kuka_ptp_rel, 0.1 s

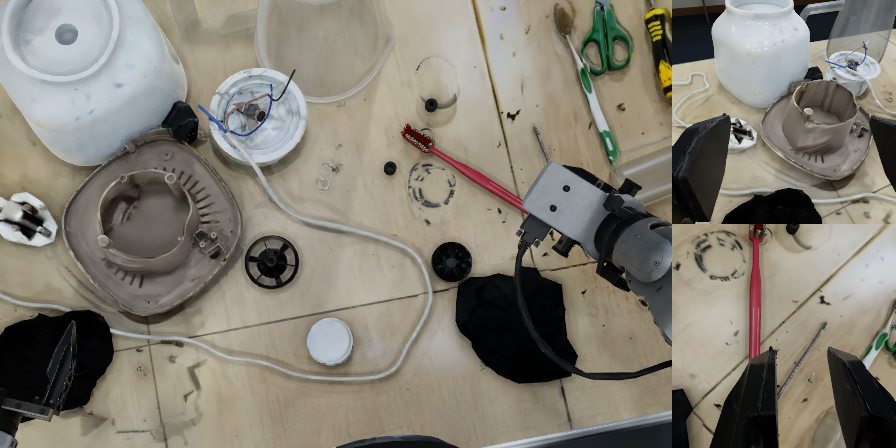R joints -13 -70 13 -27 34 43 18, 297 -207 89, 62 27 -74, 70 -62 36, 27. L joints 2 26 62 -36 -11 54 -73, 228 282 171, 90 -35 -27, -35 -93 5, 80. Camera 113 30 964, 20 -3 -98, -14 -99 0

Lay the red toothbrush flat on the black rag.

R: PTP_REL {A1 -3.90, A2 1.42, A3 2.15, A4 1.73, A5 0.15, A6 2.56, A7 1.21}
R: GRIP(28.2)
